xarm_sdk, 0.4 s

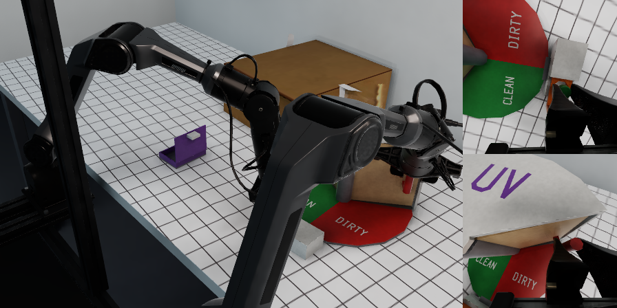R 523 -184 108, 56 33 -76, 49 -87 -2, 29. L 295 -71 52, 7 -22 -97, -95 -31 1, 22. Camera -207 -587 626, 51 68 -53, 80 -60 0
right.set_servo_cartesian([522.8, -184.3, 107.8, -178.7, -40.7, 28.7])
right.set_gripper_position(247)
left.set_servo_cartesian([294.7, -70.7, 51.5, 179.7, -13.5, -71.8])
left.set_gripper_position(191)

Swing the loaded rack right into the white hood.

right.set_servo_cartesian([520.4, -181.9, 143.8, -179.4, -41.0, 30.3])
right.set_gripper_position(256)
left.set_servo_cartesian([295.1, -70.8, 47.9, 180.6, -14.9, -72.7])
left.set_gripper_position(99)
